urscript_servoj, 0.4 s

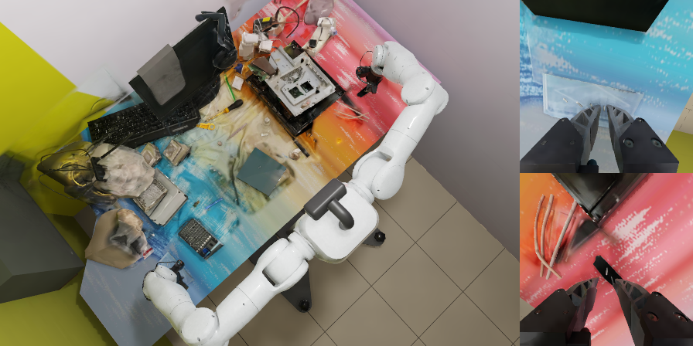R joints -133 22 79 -69 55 9 49, 286 -614 59, 0 0 -100, 70 -71 0, 29. L joints 87 15 -41 -90 -20 0 -44, 219 558 17, 0 0 -100, -96 -26 0, 9. Camera 87 207 1494, 15 -13 -98, -66 -75 -1
servoj([-2.3165, 0.3772, 1.3856, -1.2057, 0.9614, 0.1583, 0.8519]) # right
rq_move(160) # right
servoj([1.5200, 0.2537, -0.7077, -1.5698, -0.3463, -0.0072, -0.7723]) # left
rq_move(226) # left

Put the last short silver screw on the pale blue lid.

rq_move(158) # right
servoj([1.5109, 0.2973, -0.7036, -1.6010, -0.3734, -0.0092, -0.7784]) # left
rq_move(222) # left
